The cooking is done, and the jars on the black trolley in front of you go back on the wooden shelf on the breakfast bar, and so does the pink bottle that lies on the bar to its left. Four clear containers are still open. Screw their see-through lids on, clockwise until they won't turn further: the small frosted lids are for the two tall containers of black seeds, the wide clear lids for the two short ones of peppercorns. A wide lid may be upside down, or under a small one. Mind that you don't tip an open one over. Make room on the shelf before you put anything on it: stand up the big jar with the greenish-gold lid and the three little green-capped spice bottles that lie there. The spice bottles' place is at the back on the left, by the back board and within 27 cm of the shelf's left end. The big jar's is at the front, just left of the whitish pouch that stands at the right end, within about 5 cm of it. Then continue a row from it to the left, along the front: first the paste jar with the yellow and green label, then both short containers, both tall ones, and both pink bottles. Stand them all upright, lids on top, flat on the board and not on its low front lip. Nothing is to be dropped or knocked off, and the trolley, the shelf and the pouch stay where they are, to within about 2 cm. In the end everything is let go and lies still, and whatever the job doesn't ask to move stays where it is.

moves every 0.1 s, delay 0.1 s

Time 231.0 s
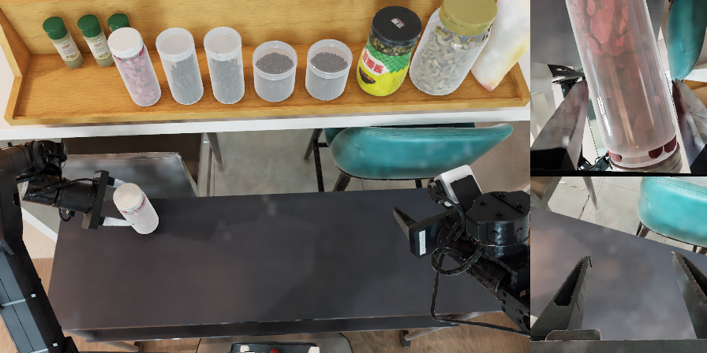C563 R555665321470558576593500537068 L430712338579562504516473595062

L502498501
L501498501
hold
hold
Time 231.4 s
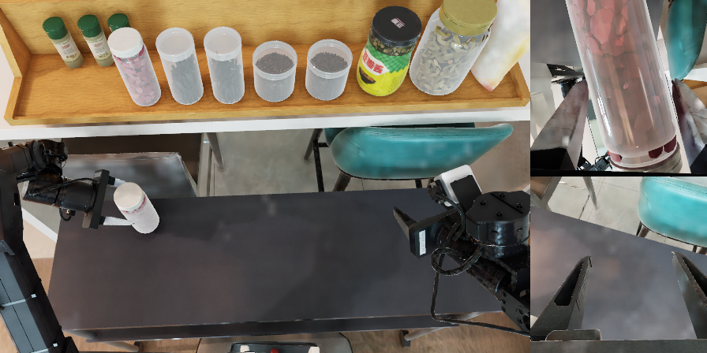C563 R555665321470558576593500537068 L430712339579562504516473595062

hold
L501504499
L501508499
L501510498500501499490
L501511497
L500508498
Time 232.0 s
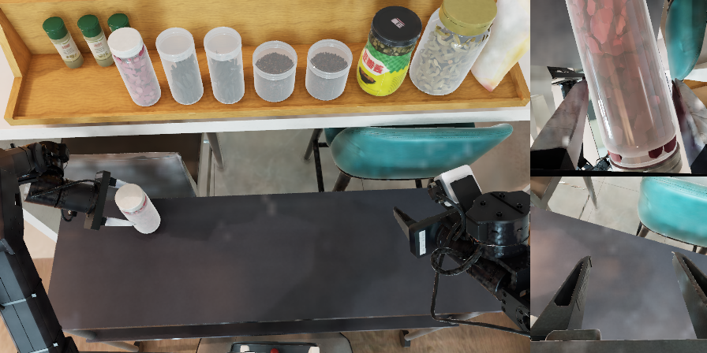C563 R555665321470558576593500537068 L431714339579561505516472595062

L500504498
L499504499499500500514
L499504499499500500508
L499504499499500500506
